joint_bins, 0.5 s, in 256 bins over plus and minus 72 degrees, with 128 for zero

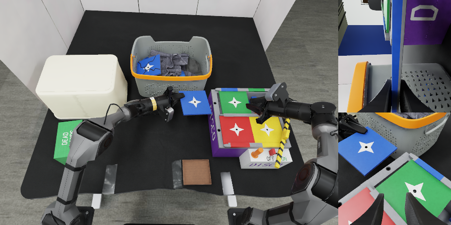R joints -30 97 -74 58 70 -99, 397 -328 237, 54 62 -57, 75 -66 -1, 22. L joints -24 140 -95 60 -49 47, 495 -76 133, 40 -90 -14, -5 13 -99, 7. Camera -4 -7 857, 50 -2 -87, 1 -100 2

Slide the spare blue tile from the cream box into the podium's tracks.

128 128 128 128 128 128 55 128 128 128 127 128 128 0
